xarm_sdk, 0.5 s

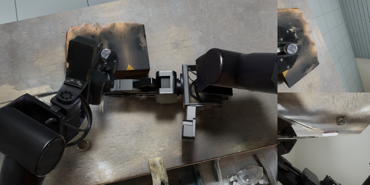R 417 66 59, 7 99 -7, 4 7 100, 6. L 493 67 88, 71 -29 -64, -37 -93 1, 23. Camera 143 16 971, 28 -2 -96, -8 -100 0
right.set_servo_cartesian([417.4, 65.5, 59.4, 94.2, -2.0, 175.6])
right.set_gripper_position(46)
left.set_servo_cartesian([492.7, 66.8, 88.0, 179.2, -50.0, -21.2])
left.set_gripper_position(192)

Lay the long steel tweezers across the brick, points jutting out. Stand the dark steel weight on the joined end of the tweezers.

right.set_servo_cartesian([420.4, 64.6, 60.2, 93.9, -2.2, 175.1])
right.set_gripper_position(0)
left.set_servo_cartesian([492.6, 67.9, 79.6, 179.6, -49.8, -21.7])
left.set_gripper_position(0)
